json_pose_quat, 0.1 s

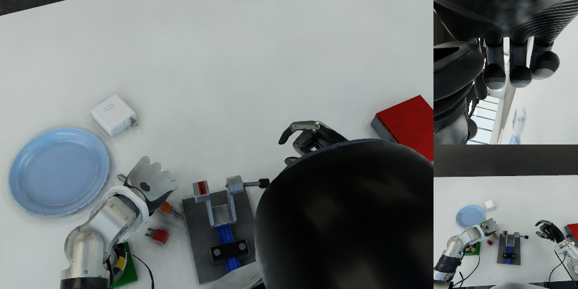R 263 -102 114, 7 100 6, -100 7 0, 26, tips -5 -71 136, -6 -111 134, 5 -76 88, 19 -80 85, 30 -85 75. L 281 112 17, 11 12 -99, 64 -77 -2, 16, tips -1 81 133, -3 110 133, 7 79 84, 22 81 85, 36 82 77. Camera -32 94 714, 48 -14 -86, -27 -96 0
{"right": {"position": [0.263, -0.102, 0.114], "rotation": [0.530, -0.468, 0.502, 0.498], "gripper": 0.026, "thumb": [-0.005, -0.071, 0.136], "index": [-0.006, -0.111, 0.134], "middle": [0.005, -0.076, 0.088], "ring": [0.019, -0.080, 0.085], "little": [0.030, -0.085, 0.075]}, "left": {"position": [0.281, 0.112, 0.017], "rotation": [0.035, -0.937, -0.338, -0.073], "gripper": 0.016, "thumb": [-0.001, 0.081, 0.133], "index": [-0.003, 0.110, 0.133], "middle": [0.007, 0.079, 0.084], "ring": [0.022, 0.081, 0.085], "little": [0.036, 0.082, 0.077]}}

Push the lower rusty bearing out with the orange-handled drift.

{"right": {"rotation": [0.531, -0.467, 0.502, 0.499], "gripper": 0.030, "thumb": [-0.005, -0.071, 0.135], "index": [-0.006, -0.110, 0.133]}, "left": {"position": [0.285, 0.113, 0.009], "rotation": [0.032, -0.936, -0.343, -0.078], "gripper": 0.000, "thumb": [-0.001, 0.080, 0.133]}}
